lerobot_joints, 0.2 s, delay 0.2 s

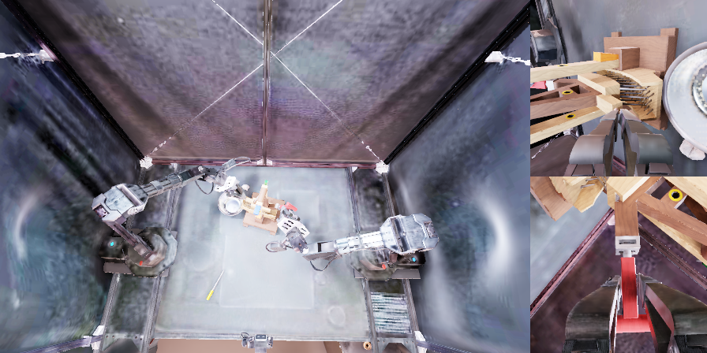R joints 7 1 32 -72 64 -8, 147 -87 175, 82 30 -48, 18 67 72, 12. L joints 51 7 29 -67 50 20, 211 84 128, -20 -75 -63, 19 60 -78, 0. Camera -165 3 1142, 42 -1 -91, 1 -100 1
{"right_j1.pos": 6.8, "right_j2.pos": 1.2, "right_j3.pos": 31.9, "right_j4.pos": -72.4, "right_j5.pos": 64.1, "right_j6.pos": -7.9, "right_grip.pos": 19, "left_j1.pos": 51.3, "left_j2.pos": 6.8, "left_j3.pos": 28.9, "left_j4.pos": -67.0, "left_j5.pos": 49.7, "left_j6.pos": 20.3, "left_grip.pos": 0}

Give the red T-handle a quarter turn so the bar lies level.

{"right_j1.pos": 6.5, "right_j2.pos": 3.0, "right_j3.pos": 30.5, "right_j4.pos": -71.9, "right_j5.pos": 63.4, "right_j6.pos": -7.4, "right_grip.pos": 0, "left_j1.pos": 51.3, "left_j2.pos": 6.8, "left_j3.pos": 28.9, "left_j4.pos": -67.0, "left_j5.pos": 49.7, "left_j6.pos": 20.3, "left_grip.pos": 0}
